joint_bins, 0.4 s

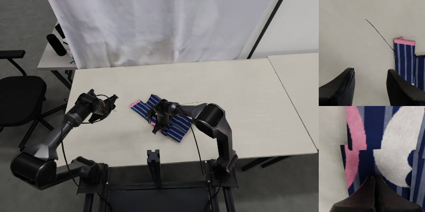R joints 50 114 -70 -1 52 1, 235 -39 21, 0 -2 -100, 76 -65 1, 0. L joints -22 71 -50 8 54 -69, 253 227 199, 37 -3 -93, 63 -73 28, 40. Camera -175 -18 939, 51 0 -86, -4 -100 -2

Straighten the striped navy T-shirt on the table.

142 136 114 126 132 171 0 128 128 128 128 128 128 102
